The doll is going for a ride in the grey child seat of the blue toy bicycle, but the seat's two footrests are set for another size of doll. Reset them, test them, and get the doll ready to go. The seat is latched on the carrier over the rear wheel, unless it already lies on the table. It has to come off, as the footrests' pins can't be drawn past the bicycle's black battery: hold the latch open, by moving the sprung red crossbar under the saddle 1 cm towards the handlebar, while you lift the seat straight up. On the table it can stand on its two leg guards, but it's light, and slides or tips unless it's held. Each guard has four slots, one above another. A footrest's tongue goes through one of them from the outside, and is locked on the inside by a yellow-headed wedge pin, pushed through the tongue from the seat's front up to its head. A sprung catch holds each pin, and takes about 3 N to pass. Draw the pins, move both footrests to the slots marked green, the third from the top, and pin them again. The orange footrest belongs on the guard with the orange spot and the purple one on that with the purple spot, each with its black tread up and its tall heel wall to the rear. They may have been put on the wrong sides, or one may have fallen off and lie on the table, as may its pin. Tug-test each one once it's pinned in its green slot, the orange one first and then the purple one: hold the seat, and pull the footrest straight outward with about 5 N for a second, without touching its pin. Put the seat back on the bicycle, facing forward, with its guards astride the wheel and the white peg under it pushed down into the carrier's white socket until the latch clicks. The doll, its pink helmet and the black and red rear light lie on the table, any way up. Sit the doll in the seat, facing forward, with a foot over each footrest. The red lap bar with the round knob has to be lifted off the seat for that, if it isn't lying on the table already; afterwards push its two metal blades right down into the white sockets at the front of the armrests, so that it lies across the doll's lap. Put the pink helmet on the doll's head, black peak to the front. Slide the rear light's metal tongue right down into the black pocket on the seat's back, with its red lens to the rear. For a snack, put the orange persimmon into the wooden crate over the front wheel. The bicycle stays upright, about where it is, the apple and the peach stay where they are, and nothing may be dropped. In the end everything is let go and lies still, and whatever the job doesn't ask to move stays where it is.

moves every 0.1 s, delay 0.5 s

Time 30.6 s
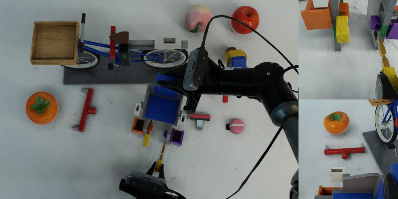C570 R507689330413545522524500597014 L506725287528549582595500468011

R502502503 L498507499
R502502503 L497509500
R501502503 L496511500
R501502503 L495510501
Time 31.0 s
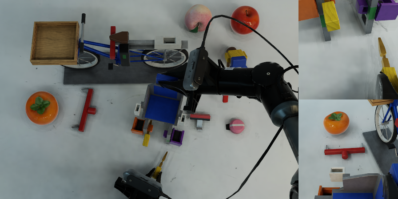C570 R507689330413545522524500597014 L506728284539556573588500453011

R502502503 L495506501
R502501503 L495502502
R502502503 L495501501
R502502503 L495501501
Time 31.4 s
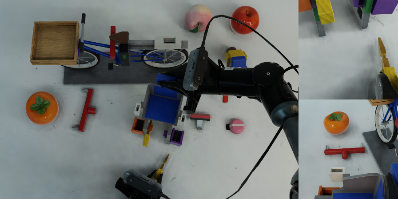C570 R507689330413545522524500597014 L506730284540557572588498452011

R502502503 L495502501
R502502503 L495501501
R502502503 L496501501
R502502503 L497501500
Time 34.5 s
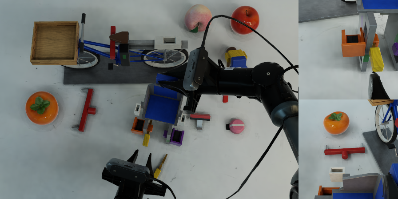C570 R507689330413545522524500597014 L497715295524547585596498474025

R502502503 L508502508
R501502503 L507502510
R502502503 L507502509
R502502503 L507501507
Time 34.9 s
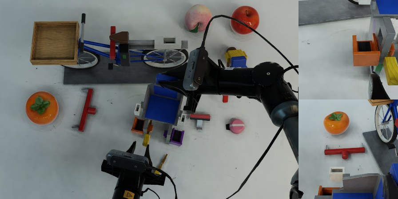C570 R507689330413545522525500597014 L496718300521547586597500477025

R502502503 L507500504
R502502503 L506499502
R502502503 L506498501
R501502503 L506498501
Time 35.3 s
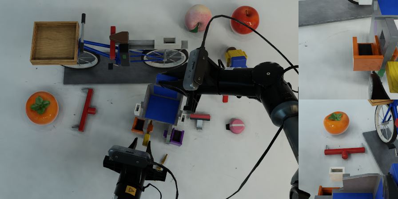C570 R507689330413545522525500597014 L497719303521547586597500476025

R502502503 L506498501
R502502503 L505498501
R502502503 L503499501
R502502503
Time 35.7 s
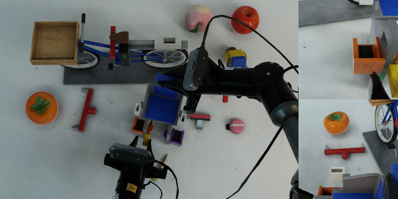C570 R507689330413545522525500597014 L497719303521547586597500476025

R502502503
R502502503
R502502503
R502502503 L500500500500500500475
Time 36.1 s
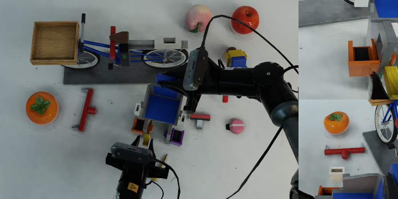C570 R507689330413545522525500597014 L499719303522547585597499475025

R502502503 L500500500500500500475
R502502503 L500500500500500500488
R502502503 L500500500500500500489
R502502503 L500500500500500500489
R502502503 L500500500500500500489
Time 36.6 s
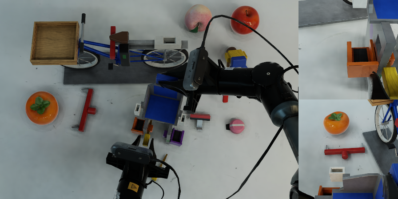C570 R507689330413545522525500597014 L499719304523547585597498475012

R502502503
R502502503
R502502503
R502502503
R502502503
R502502503
R502502503
R502502503
R502502503 L498500490
R501502503 L496501480
R502502503 L493501473
R502502503 L492501467
R502502504 L492501466
R502502504 L492501466
R502502504 L493506475497507502490
R502502504 L493510484495513503490
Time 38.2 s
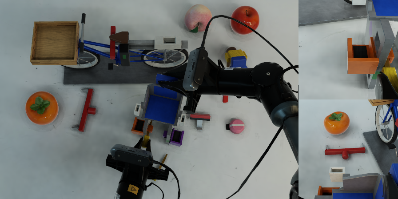C570 R507689330413545522524500597014 L498719301522547585597498476011

R502502504 L495515494494516504490
R502502504 L498517499494517503490
R502502504 L500515500495515503490
R502502504 L500513499496509501490
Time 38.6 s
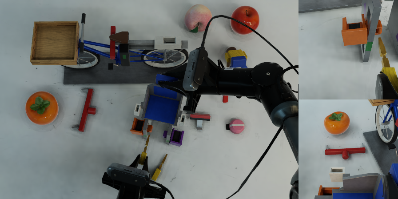C570 R507689330413545522524500597014 L496721290524548584596499473011

R502502504 L500511498498505501490
R502502504 L498511498
R502502504 L496512498
R502501504 L495511499
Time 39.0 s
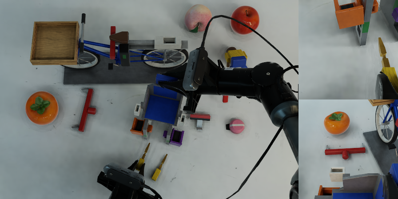C570 R507689330413545522524500597014 L495725290534554577591500459011

R502502504 L495510500
R502502504 L496506500
R502502504 L496503500
R502502504 L495502499
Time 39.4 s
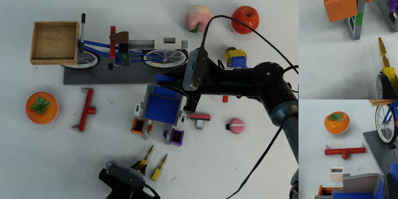C570 R507689330413545522524500597014 L496729289539557573588499453011

R502502504 L495502499
R502502504 L495502499
R502502504 L495502499
R502502504 L496502499
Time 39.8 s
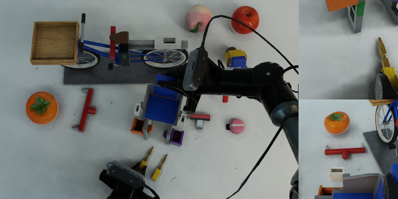C570 R507689330413545522524500597014 L496731289539557573588499453011

R502501504 L497502499
R502501504 L498501499
R502502504
R502502504
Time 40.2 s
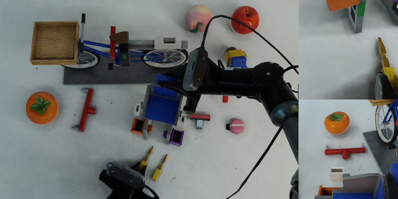C570 R507689330413545522524500597014 L496731289539556573588500453011

R502502504
R502502504 L500501499499500500515
R502502504 L500501499499500500515
R502502504 L500501500500500500512
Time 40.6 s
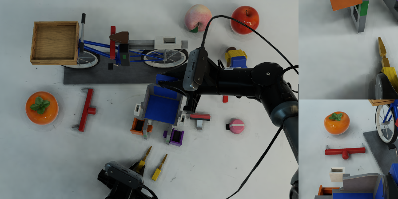C570 R507689330413545522524500597014 L495731289539556573588500453011

R502502504
R502502504
R502502504 L502498501
R502502504 L502498501
R502501504 L498494494
R502502504 L495489488
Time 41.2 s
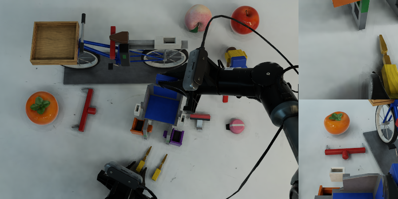C570 R507689330413545522524500597014 L495732289538557573588500453025

R502502504 L492484483
R502502504 L491481481
R502502504 L496464491501501495500
R502502504 L501447501500503491500
R502502504 L504439508500508492500
R502501504 L503440512500511495500
R502502504 L504458515499515503506
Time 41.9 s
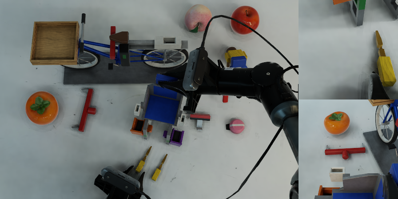C570 R507689330413545522524500597014 L493729285539557573588500453025

R502502504 L506473516498518509506
R502502504 L504489516497519514507
R502502504 L501495515497519516500
R502501504 L496500515497519516505
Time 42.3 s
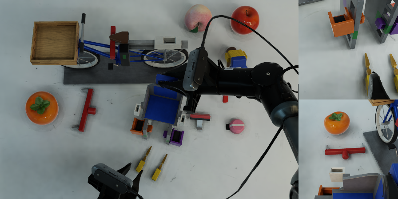C570 R507689330413545522524500597014 L493714286546553571586492450025

R502502504 L493502515496519516500
R502502504 L488506514495519516506
R502502504 L485510513494519516505
R502502504 L481511512493520515506
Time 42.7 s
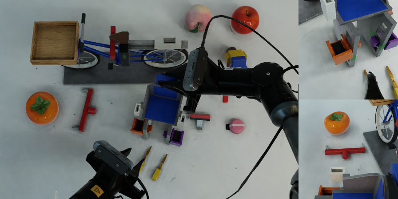C570 R507689330413545522524500597014 L493707291552560561577498436032

R502502504 L479510511492519513500
R502502504 L477509509491520512505
R502502504 L475508508491521511500
R502502504 L476507506490522508505
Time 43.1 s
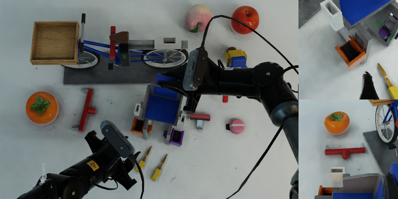C570 R507689330413545522524500597014 L490708297550572548563508422038

R502502504 L476505505490523506500
R502502504 L481503504491523502500
R502502504 L485501503491524499500
R502502504 L495500503493524494500
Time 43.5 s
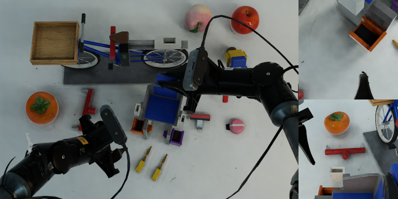C570 R507689330413545522524500597014 L481712302546584529542508410045

R502502504 L503498505494523490500
R502502504 L514495507497521485500
R502502504 L521493509499518482500
R502501504 L518493506500512486500
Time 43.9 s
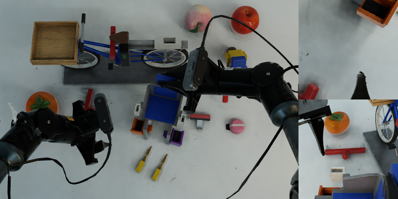C570 R507689330413545522524500597014 L474715305545588512523501403048

R502502504 L518492507501510486500
R502502504 L516491507501510487500
R502502504 L516491508502510486500
R502502504 L512491505501507489500
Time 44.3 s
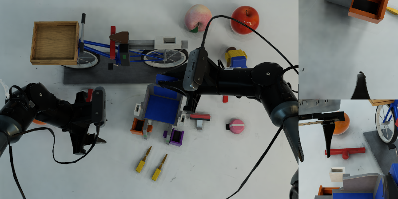C570 R507689330413545522524500597014 L474716308554584495500494400048

R502502504 L510491504501506490500
R502502504 L510491504502505491500
R502502504 L510491505502506490500
R502501504 L510491506502506489500
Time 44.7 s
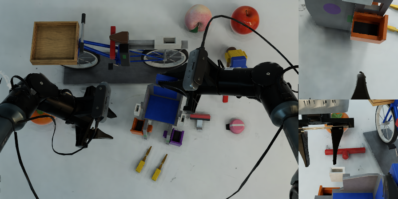C570 R507689330413545522524500597014 L479716310563577488488495401048

R502502504 L510491506502506489500
R502502504 L509491504502505491500
R502501504 L506491501501503493500
R502502504 L505492499501502495500
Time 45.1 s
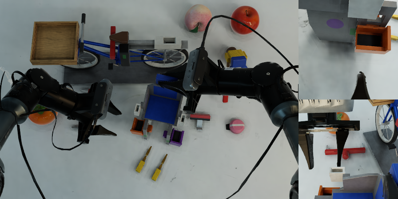C570 R507689330413545522524500597014 L481715312568572485482497402048

R502502504 L504492499501502495500
R502502504 L504492499501502495500
R502502504 L503494499501501496500
R502502504 L502496499501501497500
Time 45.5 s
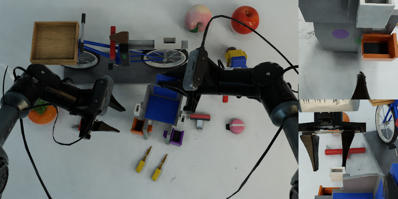C570 R507689330413545522524500597014 L483715314572567483477499403048

R502502504
R502502504
R502502504
R502502504
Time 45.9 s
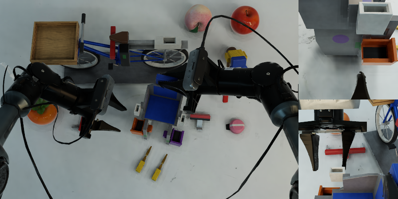C570 R507689330413545522524500597014 L484714314573566482476500403048

R502502504 L506504500497498501505
R502502504 L512508499495496502505
R502502504 L515511499494495502500
R502502504 L518512499495495502500
R502502504 L513509499497496501500
R502502504 L511509499498497501500
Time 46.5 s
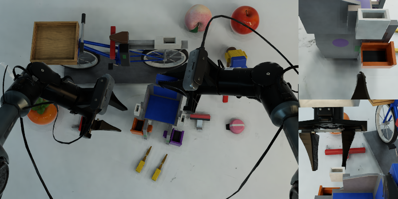C570 R507689330413545522524500597014 L484713314574565482476500403050

R502502504 L509509499
R502502504 L509510498
R502502504 L506509497
R502502504 L506508497
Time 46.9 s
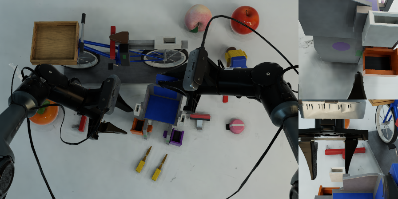C570 R507689330413545522524500597014 L489716313574565481479494402052

R502502504 L507509497
R502502504 L508510497
R502502504 L507510497
R502502504 L505508497
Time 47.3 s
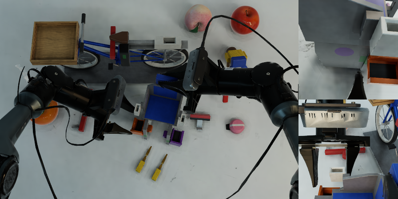C570 R507689330413545522524500597014 L491717313574564481480494402052

R502502504 L503506497
R502502504 L502505498
R502502504 L502505498
R502502504 L502505498
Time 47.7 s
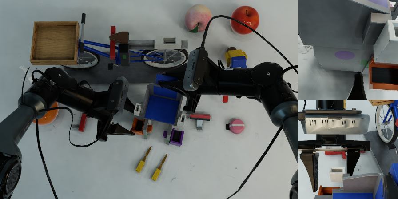C570 R507689330413545522524500597014 L493718313574564481481494402052

R502502504 L502505498
R502502504 L501504498
R502502504 L500502498
R502502504
R502502504
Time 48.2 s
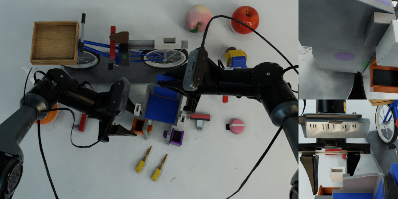C570 R507689330413545522524500597014 L493719313574564481481493402052

R502501504
R502501504
R502502504 L500499500500500500494
R502502504 L500499500500500500494
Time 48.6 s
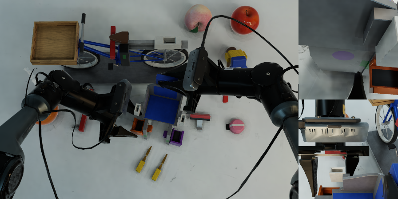C570 R507689330413545522524500597014 L493720312574565481481493402052

R502502504 L500499500500500500488
R502502504 L500500500500500500488
R502502504 L500499500500500500488
R502502504 L500499500500500500488
R502501504 L500500500500500500494
R502502504 L500500500500500500494
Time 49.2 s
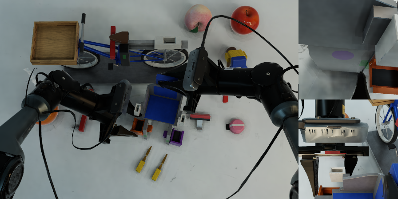C570 R507689330413545522524500597014 L493720312574565481481493402046

R502502504 L500500500500500500494
R502501504 L500500500500500500504
R502502504
R502502504
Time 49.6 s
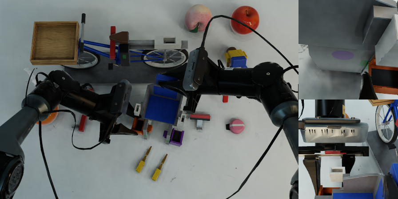C570 R507689330413545522524500597014 L493720312574565481481493402039

R502501504
R502502504
R502502504
R502501504
R502501504 L494500502
R502502504 L487501503
R502502504 L481502505
R502502504 L477503505
R503502504 L472502505498497507500
R505501504 L468502506496493513500
R506501504 L466501508495488518500
R507501505 L465501509495485521500
R510501506503500498490 L466501511496482522500
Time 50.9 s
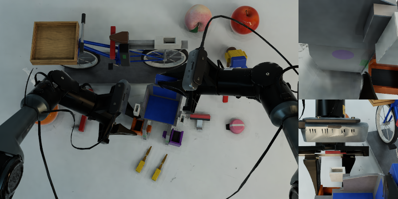C570 R506689330413545522525501597014 L492720312574564480480492402039

R511501506505500498490 L466502512496480522500
R512501506505500498490 L466504511495478522500
R513501507506500497490 L465506510494475521500
R513501508506500496490 L465507510492472521500
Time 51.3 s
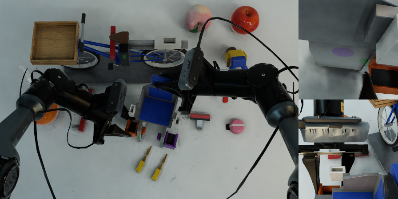C570 R504689329413544521526504597014 L489719310568570479484486402039

R514501509507500496490 L464509510491468520500
R515501510507501496490 L464510510491464519500
R516502512507502496490 L463510510491462519500
R517502513507503495490 L462510511491459518500
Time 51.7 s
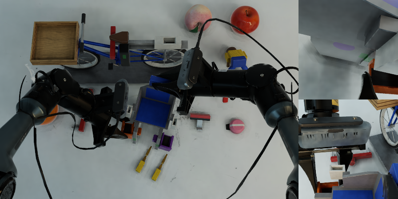C570 R503689329412543520525507596014 L486717309556581483496482402039

R518502515507504495490 L461511511492457518504
R519502516506505495490 L461511511492455517500
R519502517506505495490 L460511512493453517500
R520502517506505495490 L461510511495456516504
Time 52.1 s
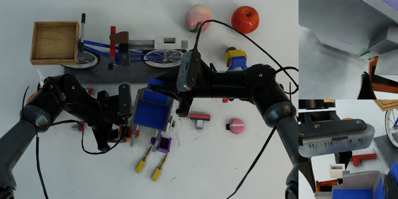C570 R502689327411542517522507597014 L485716306544589487510480402041

R519502517507505495490 L461510510497460516500
R519502517507505495490 L469505507500468514504
R517502516507505496490 L484497504503475510500
R517502516507505496490 L492493503505477507504
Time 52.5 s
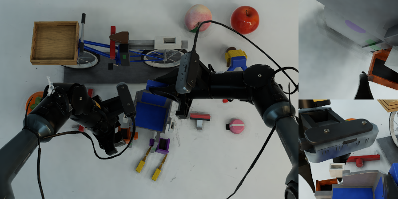C570 R502689326411542516521507598014 L483716305535594493535480409044

R517502516507505496490 L500500500500500500504
R517502517506505496490 L500500500500500500504
R517502517506505496490
R516502517506505496490 L498500502
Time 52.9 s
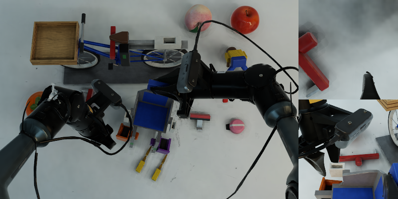C570 R502689326411542516521507598014 L471719307517599500575487436034

R516502517506505496490 L497500503
R516502517506505496490 L497500502
R516502517506505496490 L497500502
R513500514505504497490 L488493504501502500500
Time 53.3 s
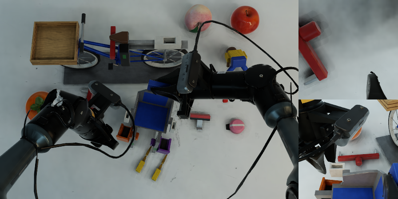C570 R503689326411542516521507598014 L472718306516599502579489439028

R510499510504503498490 L479487506501504499500
R507497508503502498490 L487488507501511496500
R505495506502502499490 L500491506501517492500
R506489506502502498490 L512494505501521489514
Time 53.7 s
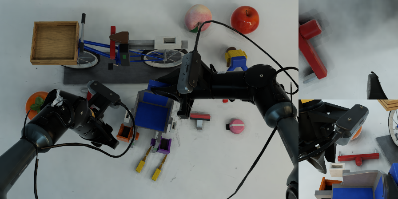C570 R503689326411542516521507598014 L472718306516599502580488441027

R507484507503502498490 L516498504501522488500
R514483509503503496490 L516501503501521488500
R519481512505504495490 L515501503501521488493
R524483515506505494490 L515500504503520487500
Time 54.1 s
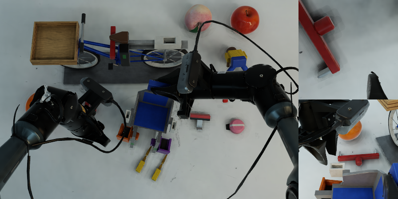C570 R503689326411542516521507598014 L468716307517598501576487436027

R527484518507505494490 L515499505503520487500
R522490518507505495490 L516499506505520486506
R517495517507505496490 L516498507505520485506
R513499516508504497490 L515497508506519485508
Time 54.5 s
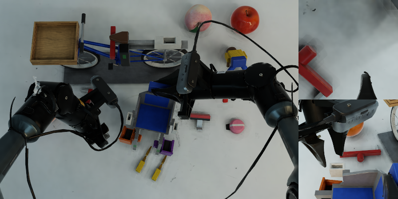C570 R503689325412546514520507598014 L472716308529595495556479420039

R513503517508504497490 L514496508507518485505
R512502516508504497490 L514495509509517484506
R512502516507504497490 L514495509509517484500
R512502516507505497490 L513494510510516484506
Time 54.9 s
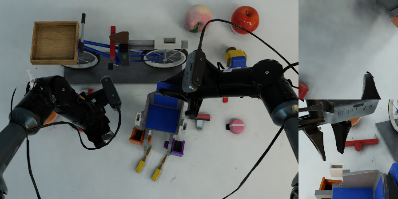C570 R507690325415551514521508598014 L477716308541591490534475409037

R512502517507505497490 L511494509509514485500
R512502517507505497490 L509495508508511488500
R512502517506505497490 L507495507507509489500
R513502517506505497490 L507495507507509489500
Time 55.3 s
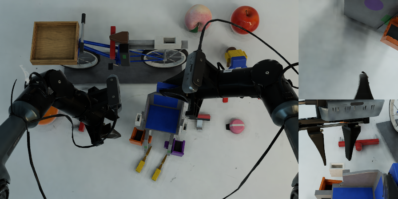C570 R507690325415551514520507598014 L482716310553584487511478403045

R512502517506505497490 L507495507508509488500
R512502517507505497490 L507496506508511486500
R512501517507505497490 L507496504508513483500
R512502517506505497490 L505496502505509487500
